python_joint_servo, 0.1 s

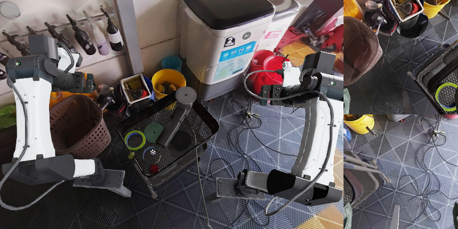R joints -13 76 98 -84 -7 -12, 272 -353 312, 48 1 -88, 1 -100 -1, 98. L joints 13 76 97 -83 6 10, 273 354 307, 47 -1 -88, 1 -100 1, 98. Camera -123 1 861, 48 1 -88, 7 -100 2
right.servo_j([-0.224, 1.335, 1.715, -1.469, -0.114, -0.205])
right.gripper.move(0.098)
left.servo_j([0.221, 1.329, 1.695, -1.456, 0.107, 0.180])
left.gripper.move(0.098)

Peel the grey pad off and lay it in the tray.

right.servo_j([-0.206, 1.336, 1.710, -1.461, -0.107, -0.191])
left.servo_j([0.206, 1.318, 1.680, -1.448, 0.104, 0.172])
left.gripper.move(0.085)
